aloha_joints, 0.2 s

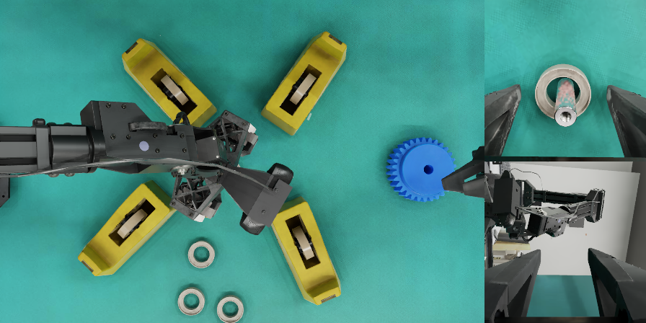R joints -39 -48 86 -60 -67 -53, -13 -226 234, -25 96 12, -7 -14 99, 37. L joints 3 19 20 -13 39 43, -2 38 18, -13 -22 -97, -87 50 0, 65. Camera -1 13 722, 2 0 -100, 1 -100 0
[0.057, 0.334, 0.352, -0.235, 0.676, 0.748, 0.99, -0.674, -0.835, 1.494, -1.040, -1.168, -0.919, 0.56]

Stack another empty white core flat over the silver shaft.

[0.057, 0.331, 0.353, -0.235, 0.677, 0.746, 1.00, -0.677, -0.813, 1.493, -1.042, -1.164, -0.915, 0.57]
